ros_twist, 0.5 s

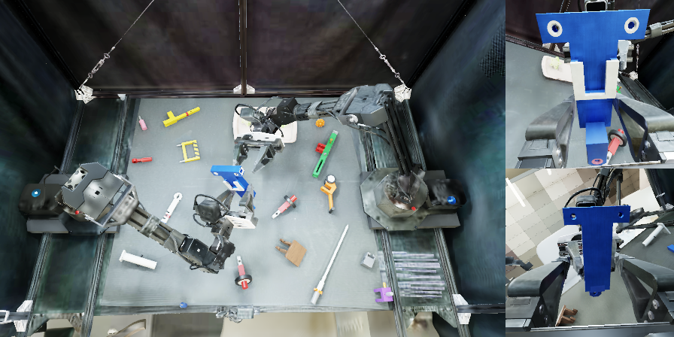R 40 -2 187, -87 46 18, 32 81 -50, 54. L -4 6 155, 94 -32 -7, -25 -84 48, 44. Camera -319 -5 974, 41 -2 -91, -2 -100 2

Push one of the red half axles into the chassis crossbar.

right_twist: {linear: {x: -0.006, y: -0.040, z: -0.026}, angular: {x: -0.03, y: -0.09, z: 0.01}}
right_gripper: {position: 0.053}
left_twist: {linear: {x: -0.018, y: -0.001, z: -0.014}, angular: {x: 0.09, y: 0.27, z: 0.00}}
left_gripper: {position: 0.000}
